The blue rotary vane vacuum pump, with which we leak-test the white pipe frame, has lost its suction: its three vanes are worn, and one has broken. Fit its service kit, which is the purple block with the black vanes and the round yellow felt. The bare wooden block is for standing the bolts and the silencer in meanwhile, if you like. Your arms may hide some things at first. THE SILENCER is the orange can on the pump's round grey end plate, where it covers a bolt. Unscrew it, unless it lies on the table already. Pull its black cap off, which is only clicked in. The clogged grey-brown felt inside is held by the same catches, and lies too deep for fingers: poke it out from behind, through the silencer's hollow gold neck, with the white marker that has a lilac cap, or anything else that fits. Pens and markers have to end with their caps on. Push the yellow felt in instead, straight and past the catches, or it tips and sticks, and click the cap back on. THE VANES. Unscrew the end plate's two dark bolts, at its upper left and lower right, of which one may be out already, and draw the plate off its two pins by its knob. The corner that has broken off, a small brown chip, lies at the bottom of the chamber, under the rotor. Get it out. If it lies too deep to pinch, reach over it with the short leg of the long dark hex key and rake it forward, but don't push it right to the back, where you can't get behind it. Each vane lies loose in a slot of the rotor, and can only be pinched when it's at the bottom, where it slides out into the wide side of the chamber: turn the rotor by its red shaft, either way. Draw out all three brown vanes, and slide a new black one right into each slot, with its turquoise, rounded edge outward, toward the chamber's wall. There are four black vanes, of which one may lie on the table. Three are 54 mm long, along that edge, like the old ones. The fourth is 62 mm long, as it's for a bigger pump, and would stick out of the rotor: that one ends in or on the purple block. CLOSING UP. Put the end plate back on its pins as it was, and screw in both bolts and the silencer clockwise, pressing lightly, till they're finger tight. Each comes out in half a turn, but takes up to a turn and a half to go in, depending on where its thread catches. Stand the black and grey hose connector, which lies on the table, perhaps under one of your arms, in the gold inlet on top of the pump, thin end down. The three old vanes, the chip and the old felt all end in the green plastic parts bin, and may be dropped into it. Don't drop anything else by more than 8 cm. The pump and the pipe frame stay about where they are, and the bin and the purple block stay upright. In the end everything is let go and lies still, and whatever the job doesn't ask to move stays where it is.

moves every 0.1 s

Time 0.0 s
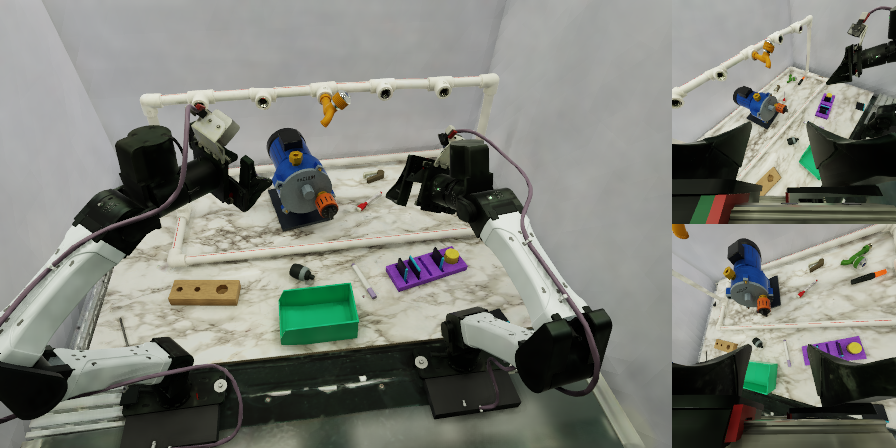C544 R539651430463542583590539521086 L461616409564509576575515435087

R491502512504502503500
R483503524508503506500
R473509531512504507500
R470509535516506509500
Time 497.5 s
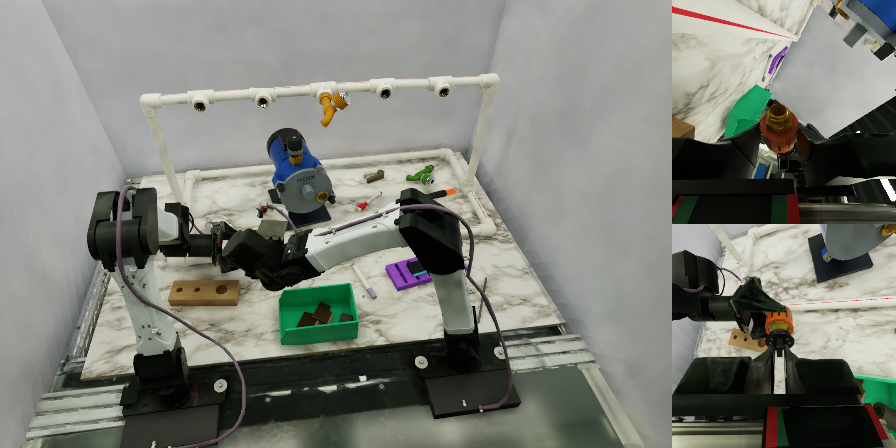C544 R453684414467543584594528522009 L448694428594528522513415550052

R493511507498497500492
R494511506
R494511504
R495511502498498498492
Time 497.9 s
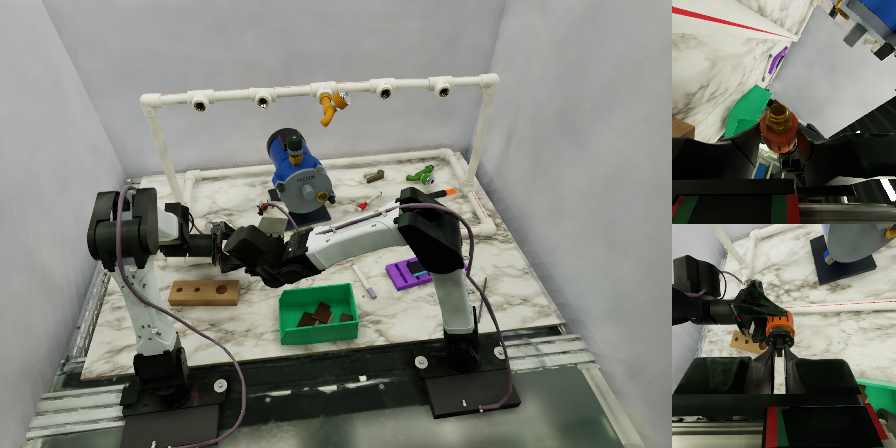C544 R452684415466543584593529523009 L448694428594528522513415550052

R496512501498498498492
R496511500
R496510501
R497510501
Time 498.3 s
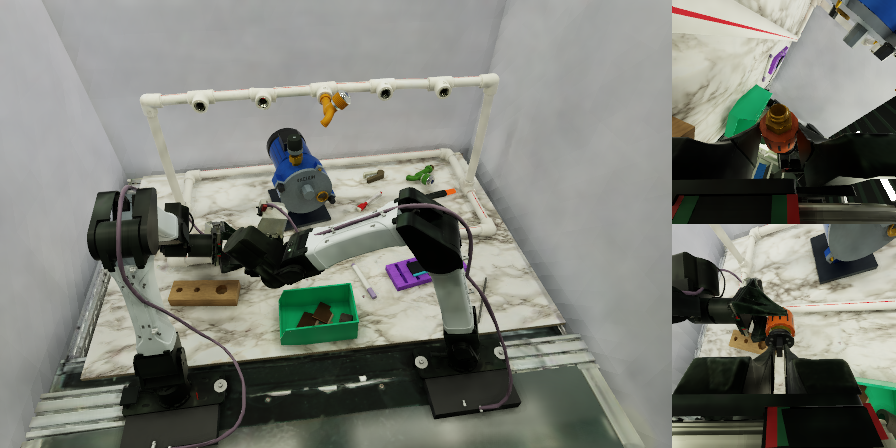C544 R452685416466544583593528523009 L448694428594528522513415550052

R497509501
R497504500
R498500500
R498498500
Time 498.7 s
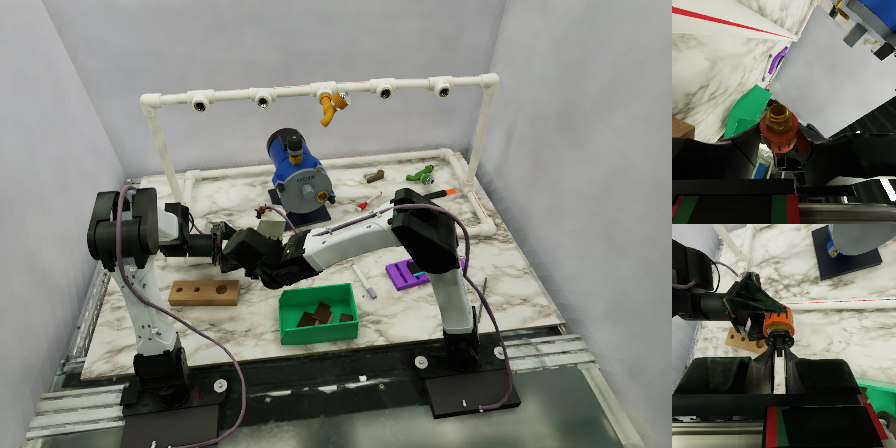C544 R452687416466545582593527524009 L448694428594528522514415550052

R499497500
R499497500
R499498500
R499498500
R499498500
R500498500
R500498500
R500498500
R500498500
R500498500
R500498500
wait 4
R499498500
R499498500500501501492
R499497501
R499498501
hold
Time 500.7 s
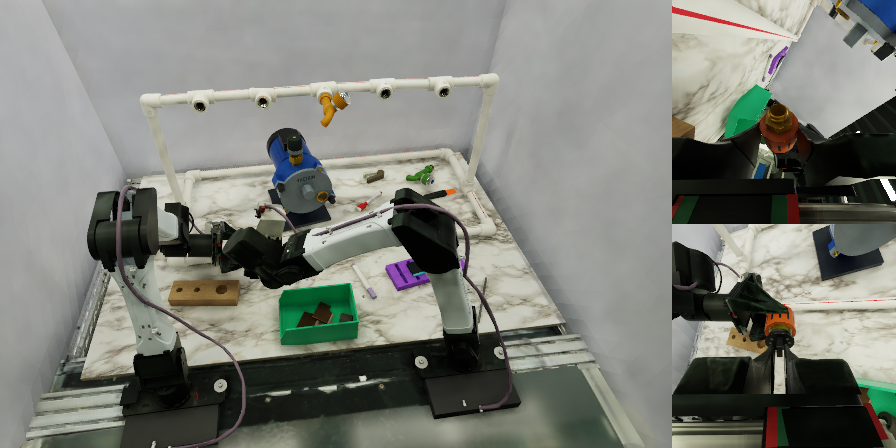C544 R451687416466545582593528524009 L448694428594528522514415550052

hold
R500500501
R499501503
R499502504
R499503505
R499504506
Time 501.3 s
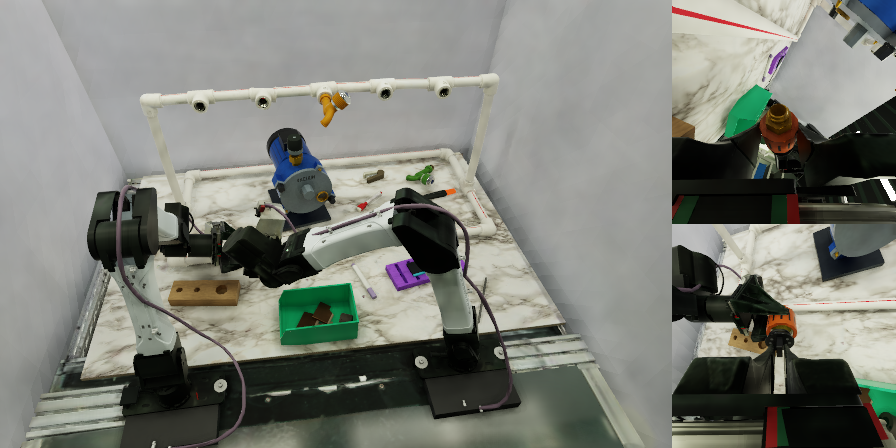C544 R451686416465545582593529523009 L448694428594528522514415550052

R499505506
R499505505
R499506504
R499505503
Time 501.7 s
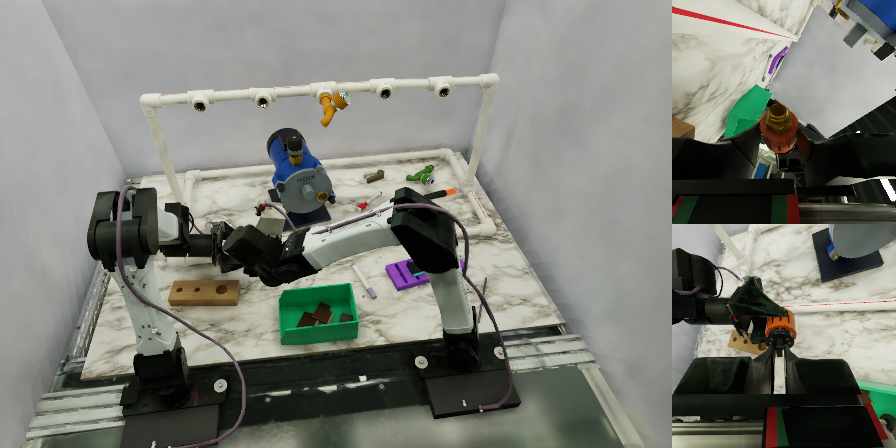C544 R451686417466545583593529523009 L448694428594528522514415550052

R499505502
R499505502
R499505502
R499505502
R499503501
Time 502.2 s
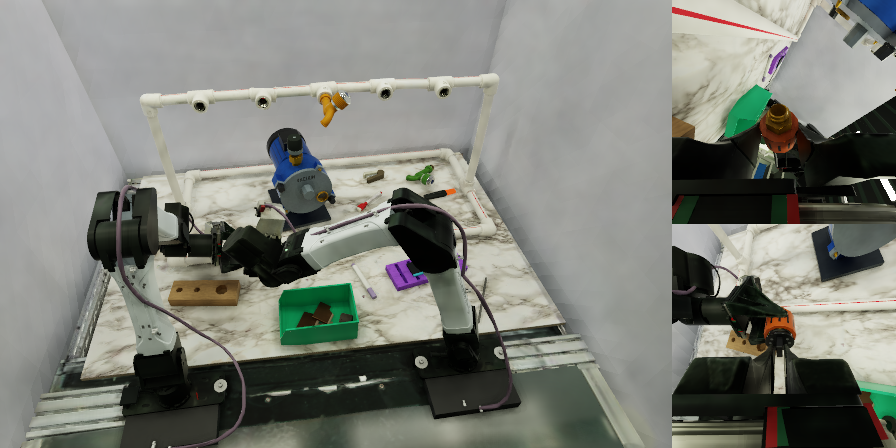C544 R451688417466545583593528522009 L448694428594528522514415550052

hold
hold
hold
R499501502
R498502504
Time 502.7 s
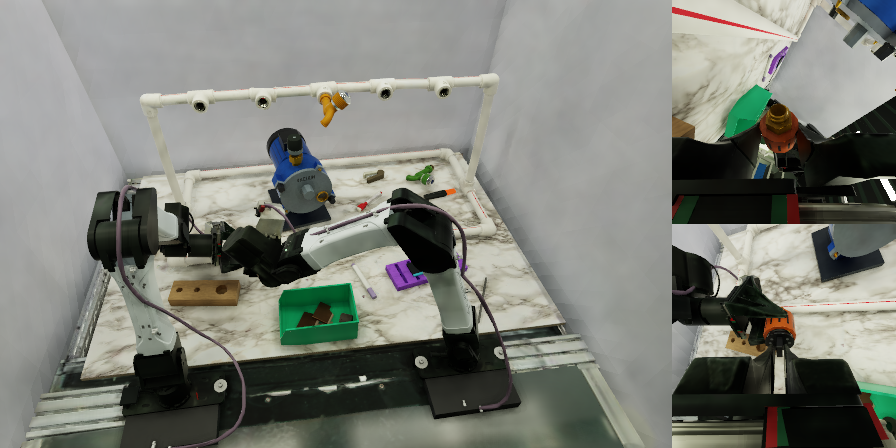C544 R451688418466545583593528523009 L448694428594528522514415550052

R497503505
R497502504
R498501503
R498500502
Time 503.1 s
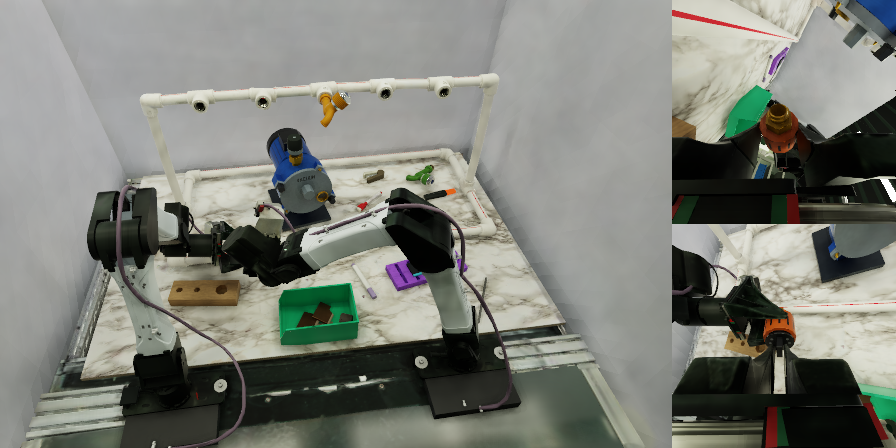C544 R450688418466545583593527523009 L448694429593528522514415550052

R498500502
R498500502
R498500502
R499500502
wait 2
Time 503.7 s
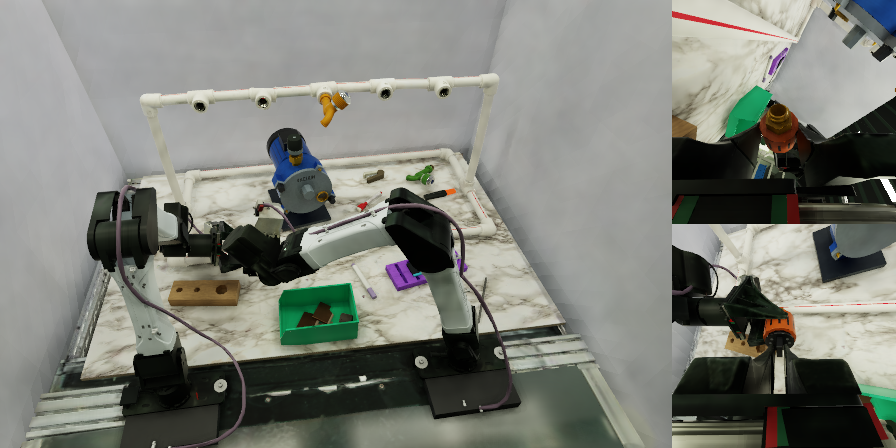C544 R450688419466545582593528523009 L448694429593528522514415550052

hold
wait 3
R499502504 L502498496
R498503506 L503496493
R497504508 L504495491
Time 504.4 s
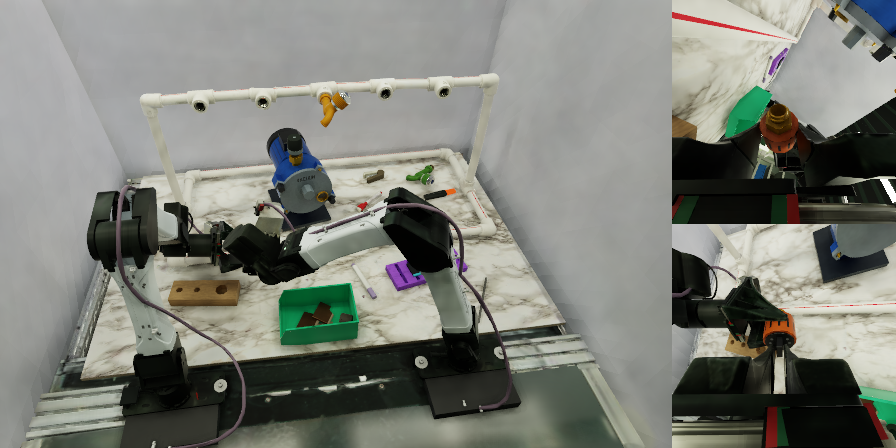C544 R450689420466545582593529523009 L448694429593528523514415550052

R497503507 L504494488
R496504508 L506492485
R495505510 L507491482
R496505510 L508490482
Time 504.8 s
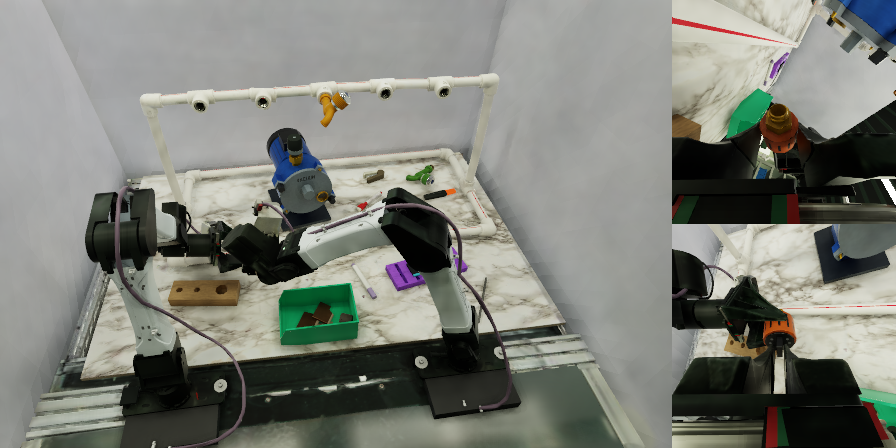C544 R449689420466545582593528523009 L447694429592530525514415550052

R497505510 L510490482499503497490
R497504509 L511490481498504495490
R498504509 L511490480497504494490
R498504508 L511489480497504494490
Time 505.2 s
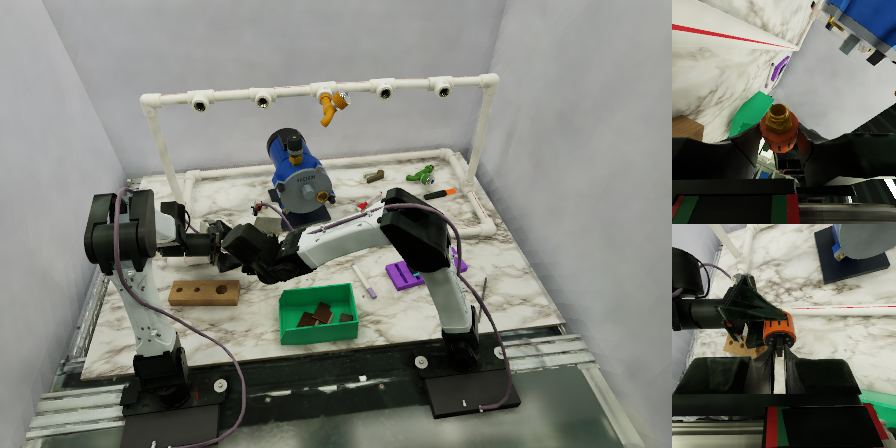C544 R449690420466545582593527524009 L447695430591532527516414549052

R498503508 L511489480497505494490
R498503509 L511489480497505494490
R498503508 L511489480497505494490
R497503508 L511489480497505494490
R499501505 L510490483498505494490
R500500502 L509492486498505494490
R501499500 L508493488498505494490
R502497498 L507494491498505494490
R503496495 L506496493498505494490
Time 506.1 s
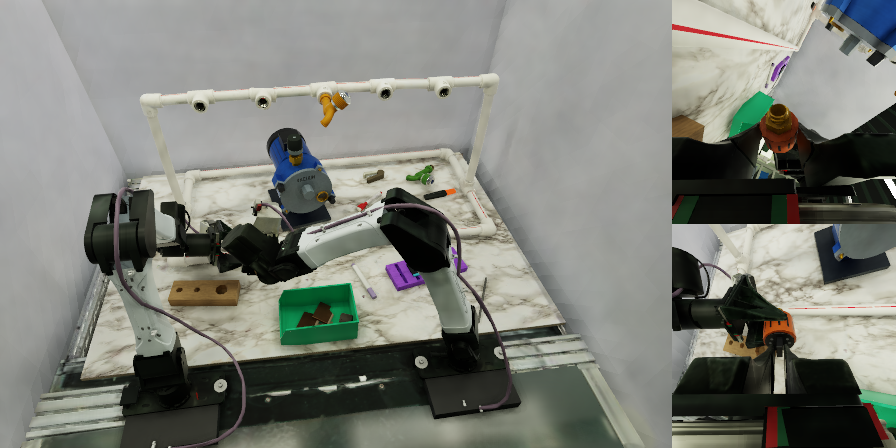C544 R449690420466545582593527524009 L446695430591532527516414549052

R505495493 L505497495498505494490
R505495492 L505497497498504494490
R505495492 L504497497499504496490
R505495493 L504497497500503497490
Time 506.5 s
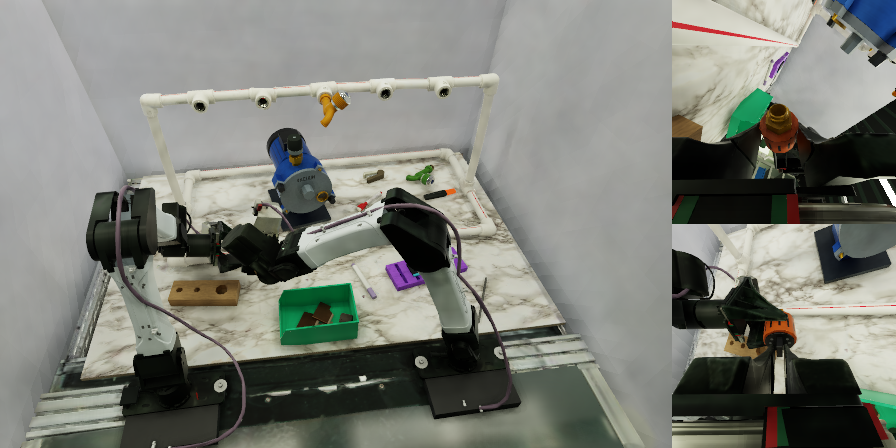C544 R449690420466545582593528523009 L447695430592530524514415551052

R506495493 L504497497500503497490
R506495493 L503497497500502497490
R506495493 L504497497500502497490
R506495494 L503497497501502497490
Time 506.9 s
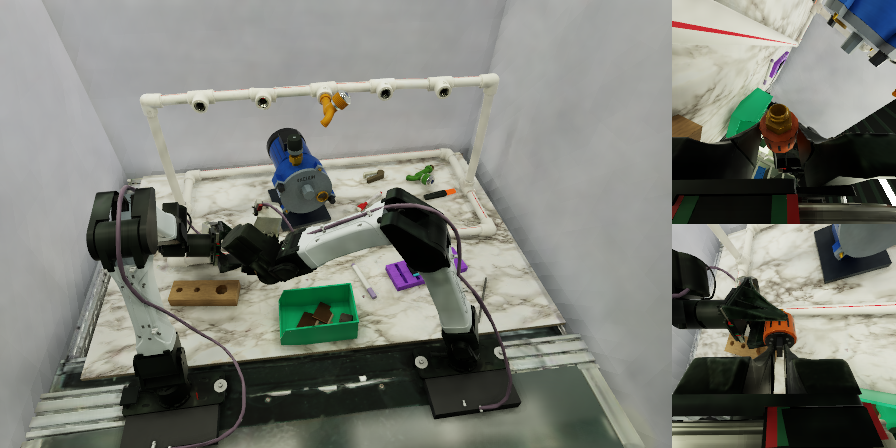C544 R449690420466545582593529523009 L447694429593529524514415551052

R506495495 L503497497501502498490
R506496496 L502498498
R504498497
R503500499 L499502501
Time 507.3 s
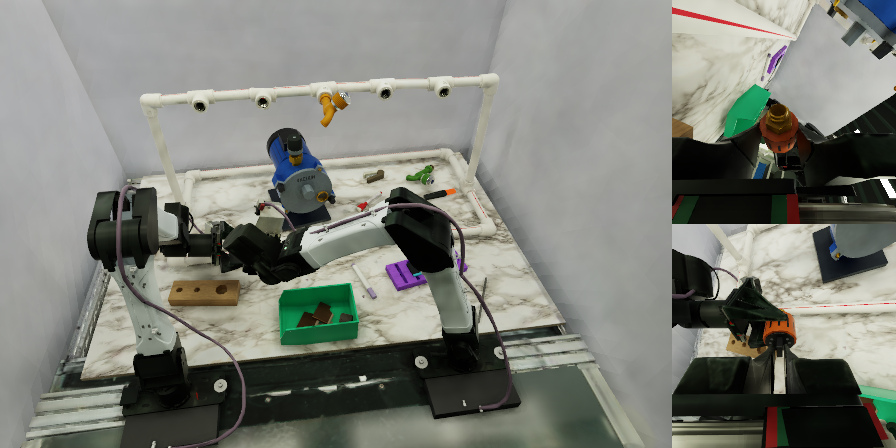C544 R450688419466545583593529522009 L448693428594526522513414550052

R502501499 L498503501
R502501500 L498503502
L498503502
L498502502
L498503502
L498502502
L499502501
L499502501
L500502501
L499502501
L500502501
L499502501
L500502501
L500502501
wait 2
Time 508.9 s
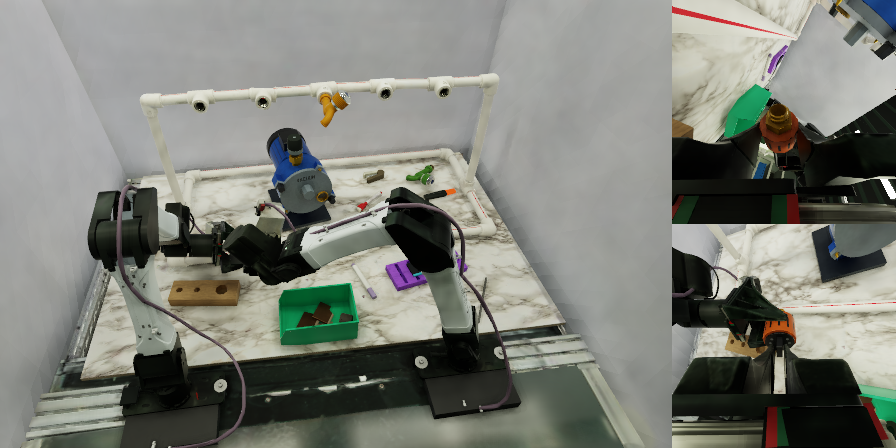C544 R450689419466545583593529522009 L449694428594527521513415550052

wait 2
R500499500501500500540
R500500500501500500540
R499500500500500500540
R496501499499499500533 L500497498
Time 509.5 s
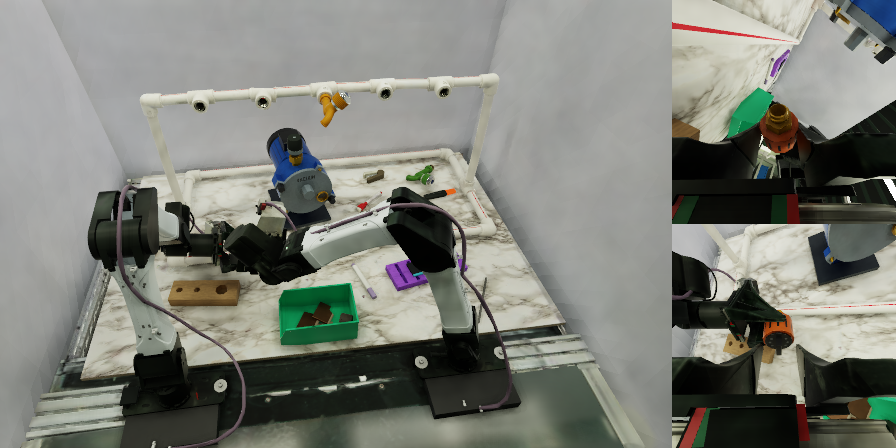C544 R452688420468544584594527522055 L448695429593530523515414549052

R496502498499499501529 L500496497498501497490
R495502498499499501517 L500496497498501497490
R495501498 L501496497498501497490
R495501499 L501496497499501497490
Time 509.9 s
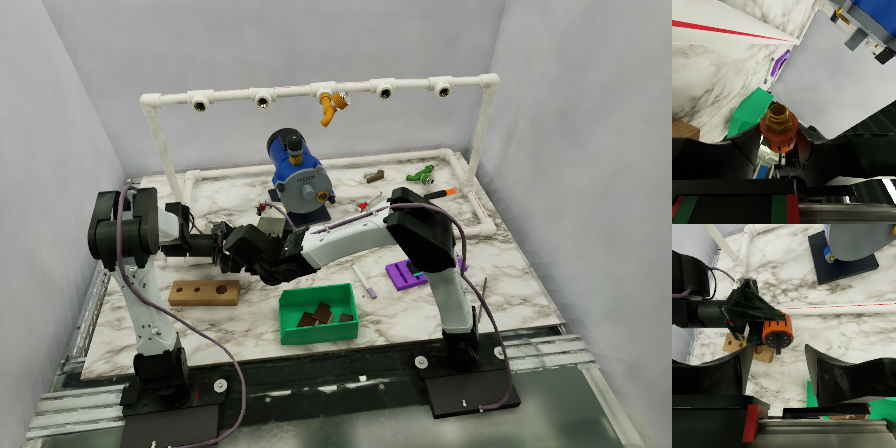C544 R452688419468545584594527522078 L448695429593530523515415550052

R495501499 L501496498499501497490
R495501499 L501496498499501497490
R495502502 L500497498
R494504505 L500497499
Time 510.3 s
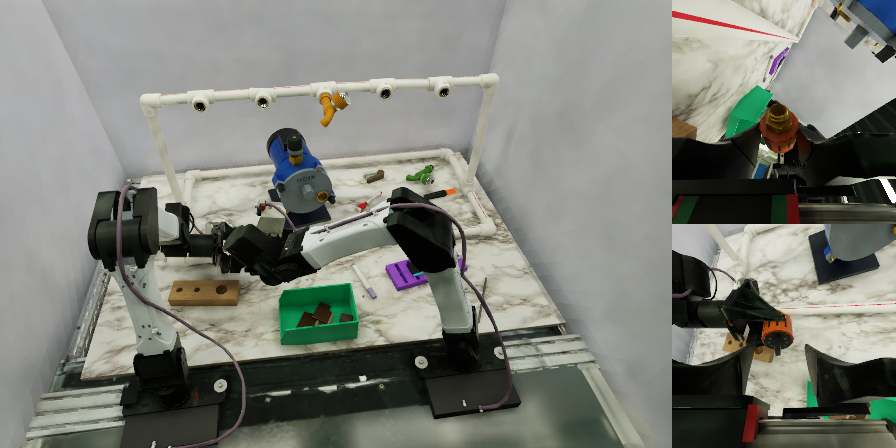C544 R452688419468545583594527522078 L448694429593528522514415551052

R493505507
R493506509
R493507509
R495508509
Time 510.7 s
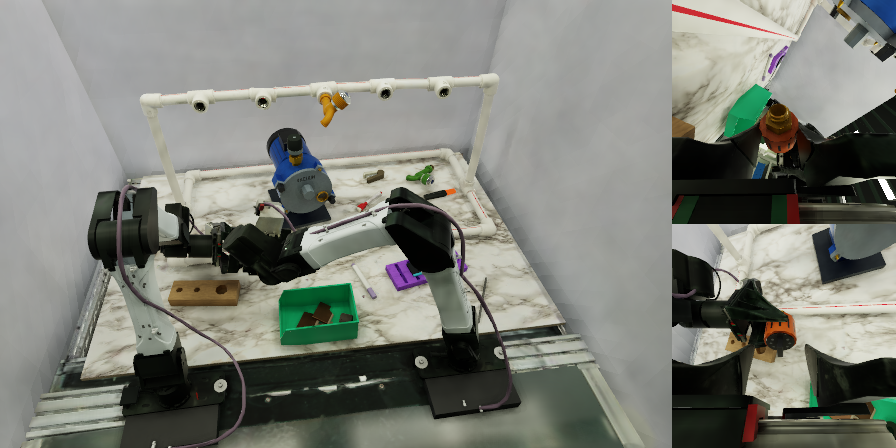C544 R450688419466545583593528523078 L448694428594527521513415551052

R496507509
R497506508
R497505507
R497505507
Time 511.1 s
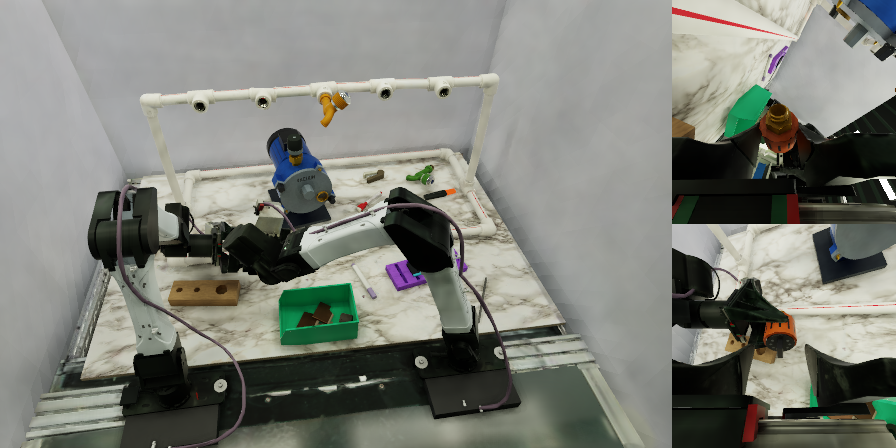C544 R450689420466545583593528523078 L448694428594527521513415551052

R497505507
R498505506
R499503503
hold
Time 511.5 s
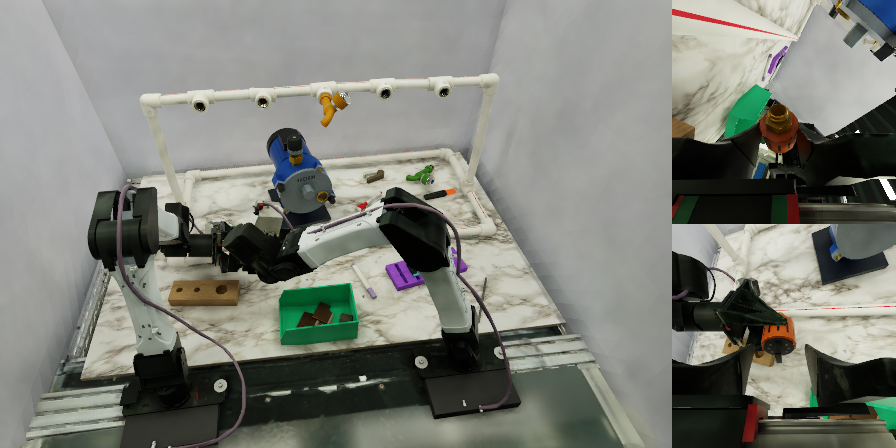C544 R450690421467545583593528522078 L448694428594527522513415551052

hold
hold
R499501502
R498502504
R497503507
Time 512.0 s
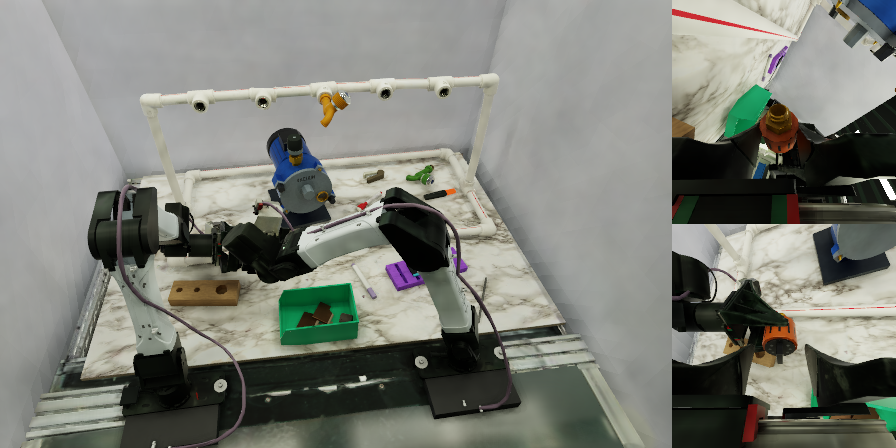C544 R449690422466545583593528523078 L448694428594527522513415551052

R497505508
R498504506
R499503503
hold
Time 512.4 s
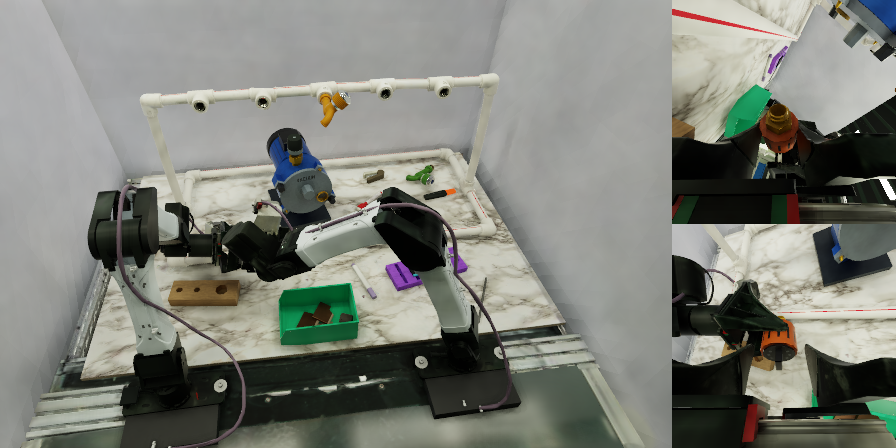C544 R448691424467545583593528523078 L448694428594527522513415551052

hold
hold
R500500501500500500460
R500500501500500500460
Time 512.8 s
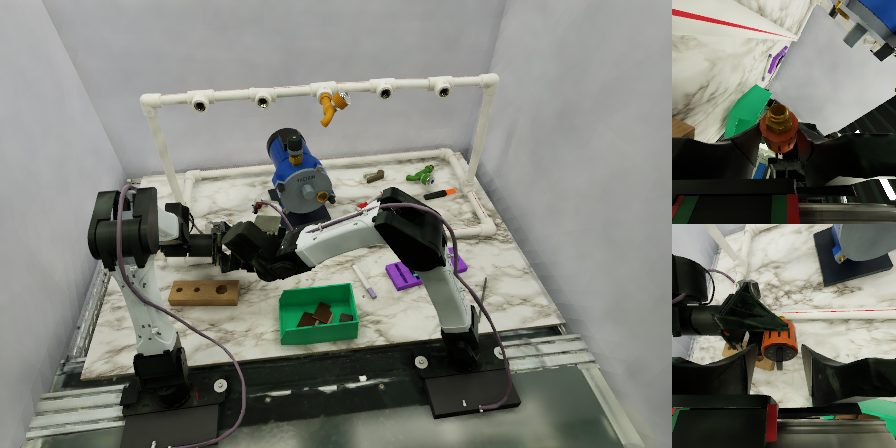C544 R448691424466545583593528523059 L448694428594527522513415551052

R500500500500500500460
R500500500500500500460
R500500500500500500460
R500500500500500500460
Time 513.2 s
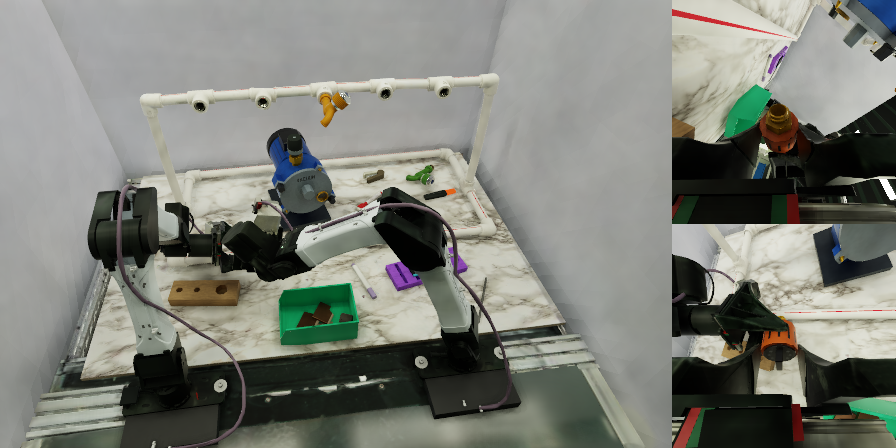C544 R448691424466545583593528523052 L448694429594527522513415551052

hold
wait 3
L500501500500500500522
L500501500500500500522
L500501500500500500521
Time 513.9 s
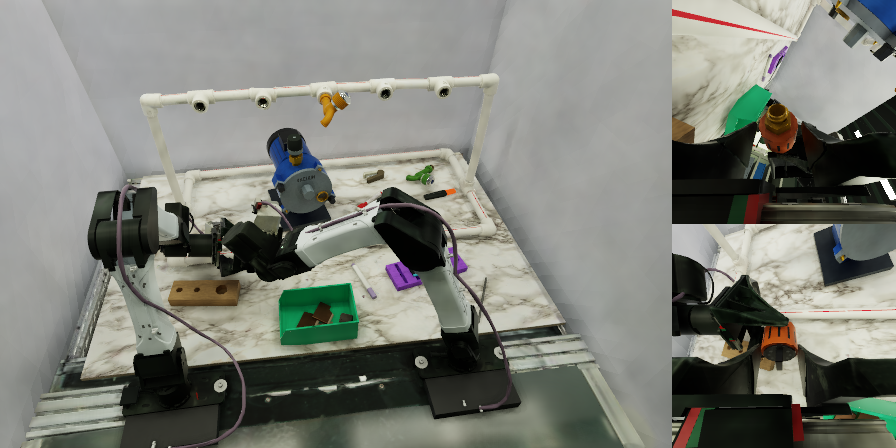C544 R448691424466545583593528523052 L448694429594527522513415551071

hold
hold
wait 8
L487493497
L475486493
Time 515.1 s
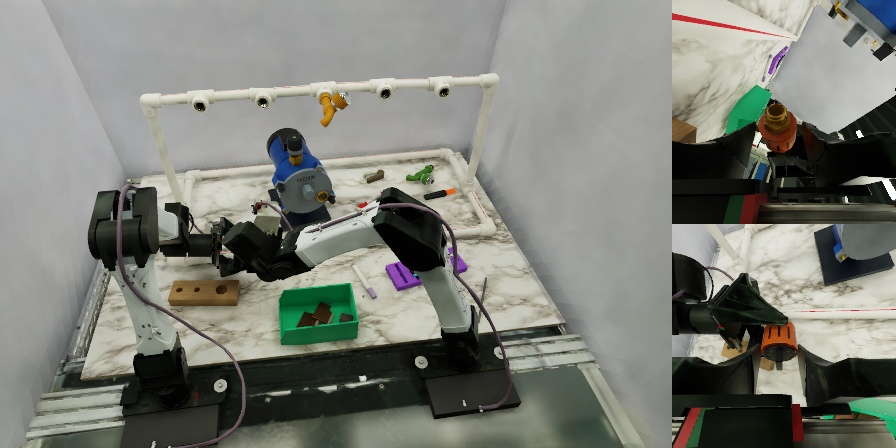C544 R448692424466545583593528523052 L447693429594527522514414549072

L475485493
R501498499 L472484485497500502500
R502497497 L473484477494502503500
R503496496 L470482476493502505500
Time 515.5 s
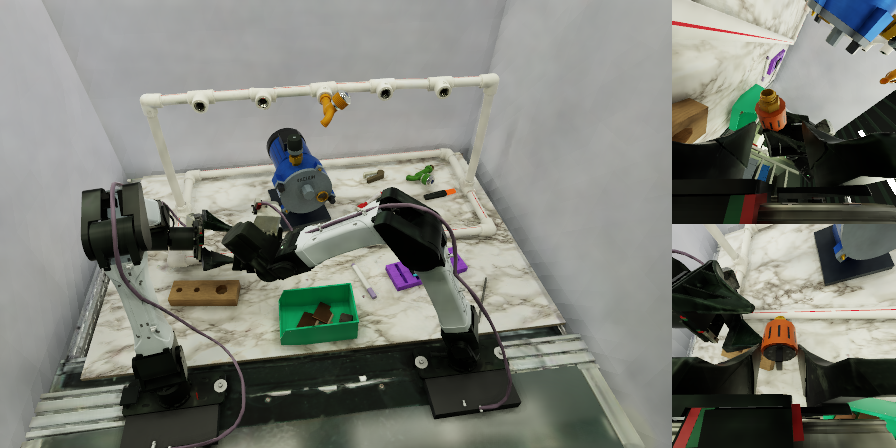C544 R448692424466545583593528523052 L438689430593528525514413547072

R508496495502500498490 L473487478491502512500
R514495495504499496490 L481494476489503519500
R524495500509498490490 L488498476487504524500
R533495505512497486490 L489497478488504528500
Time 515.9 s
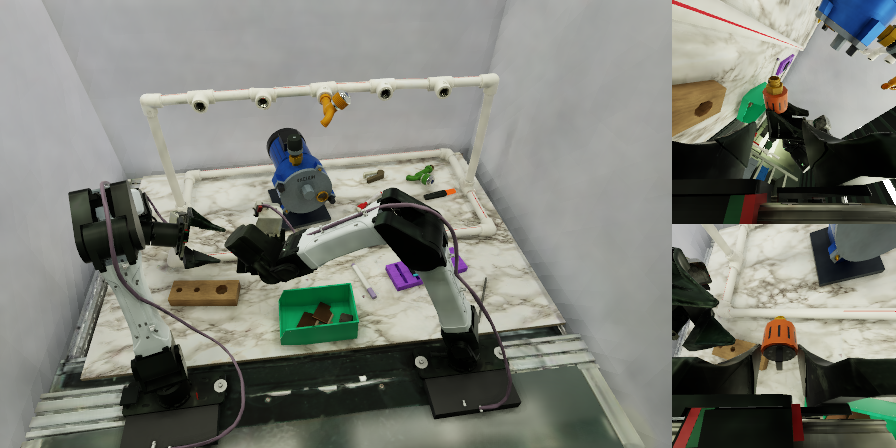C544 R452694424468545583595520525052 L429686427588542524526418551072

R536490510515496485490 L486494481490503530500
R536486512517495484490 L485494482490502531500
R538486516519495484490 L484496482488501531500
R538486518520495483490 L485498482487501531500
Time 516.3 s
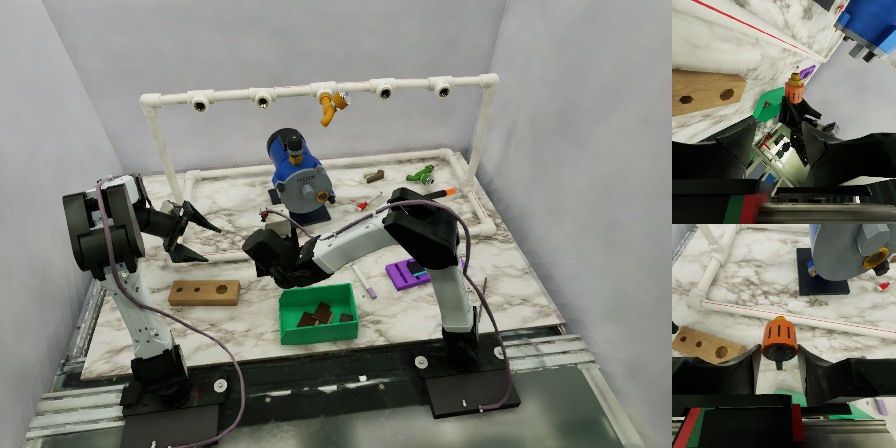C544 R463695426471540587595499532052 L425684426574564520547429553072

R538487518520495483490 L484498482487500531500
R536486517520495483490 L483497481488500532500
R535484517520494483490 L482496480488499532500
R535483517520494484490 L480495480489499533500
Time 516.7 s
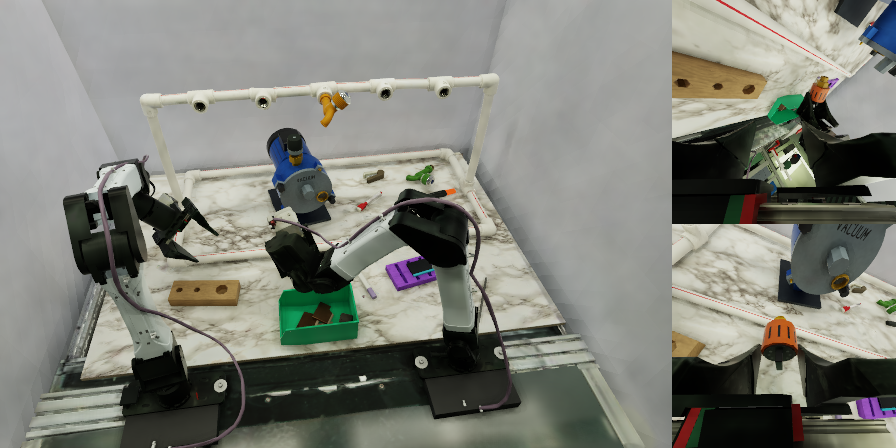C544 R474696431473531591590473535052 L421684425555582514563447557072

R535483517520494484490 L479494481489499533500
R534483516520494484490 L478494481489499533500
R533483515520493484490 L477494481489498533500
R532483514520492484490 L476493480490498533500
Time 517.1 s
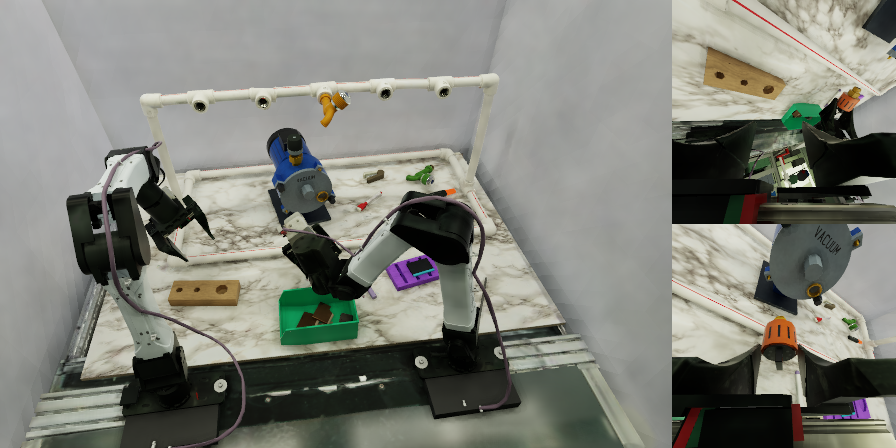C544 R487696436475522594580450533052 L417684423532594508575470558072

R531482514519491485490 L474492480491498534500
R529482513519490485490 L473490480492498534500
R522483518519490487490 L478490482494497527500
R515484520518490489490 L482490484495497519500
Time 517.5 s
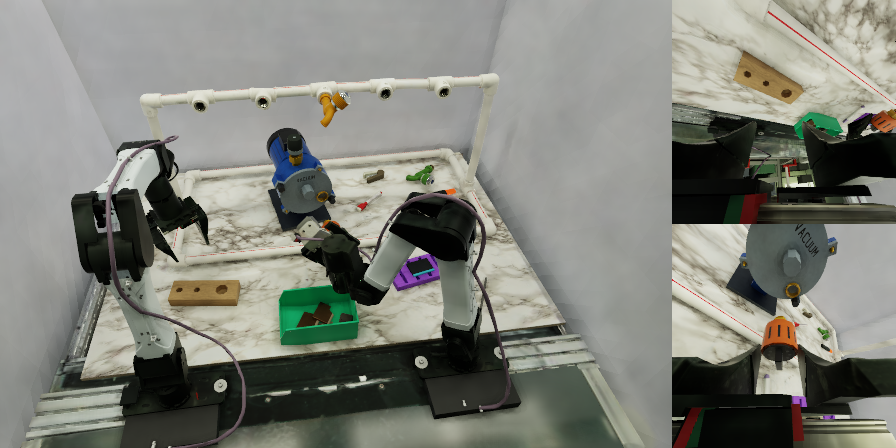C544 R498694442475512596568432527052 L414684421510599502580491559072

R507488519516491491490 L485490486497497513500
R499493515511491494490 L488490488498498510500
R492494511508492498490 L490491489499498509500
R489494509506492501490 L492491490499498508500
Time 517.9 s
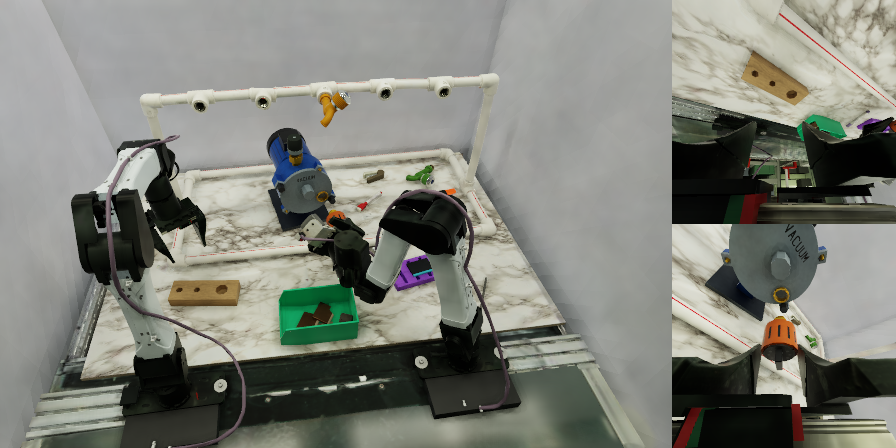C544 R501693448473506596562425522052 L412684420506600501580495560072

R488495508504493502490 L493491491499499507500
R487495508504494503490 L495494493499499505500
R487494508503494504490 L497497496
R487495508503494504490 L499501499
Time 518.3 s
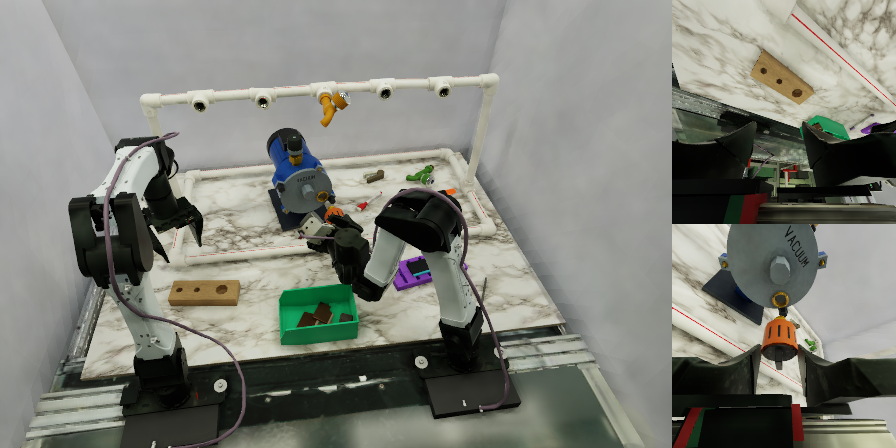C544 R500692451472503596562424521052 L410681418500600500579500561072

R488496507503495503490 L500501500
R489496505503495503490 L501501501
R489496502502495503490 L501501501
R491496500502495503490
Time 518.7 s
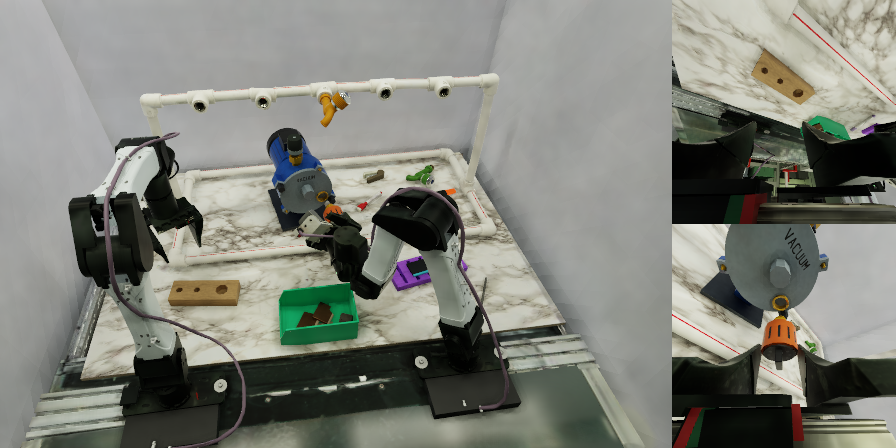C544 R499693453472502596562424520052 L410681418499600500579501561072

R492496499502495503490 L501501501
R492496499502495503490
R492496499502495503490
R493497499501496502490
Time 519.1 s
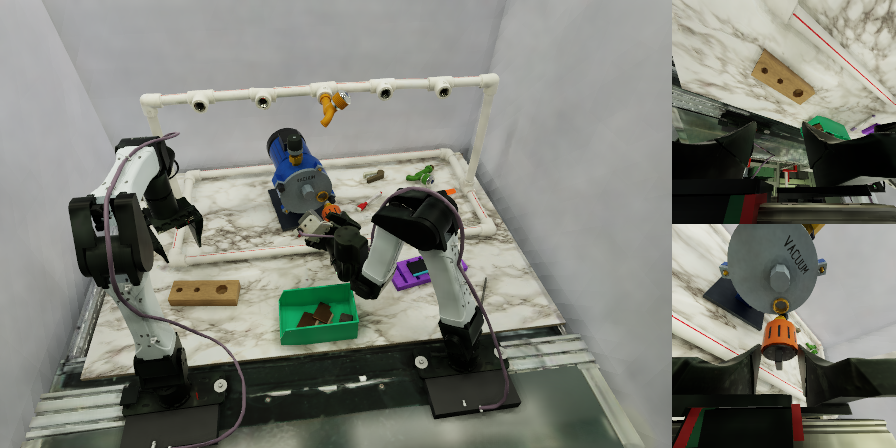C544 R498692453470501595563425521052 L410681418499600500579501561072

R495499499501497501490
R497499499
R499500500
hold
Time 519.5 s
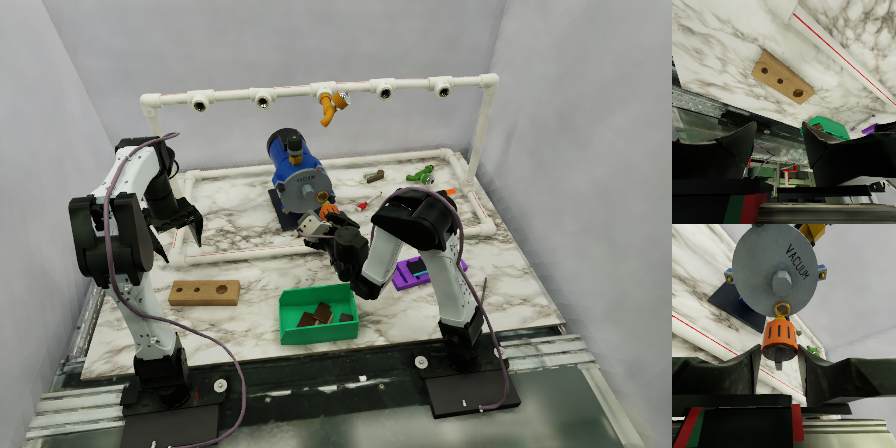C544 R497691453467500594563425522052 L410681418499600500579501561072

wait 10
R499499505
R498498509
R497498512
R496499510499500498490
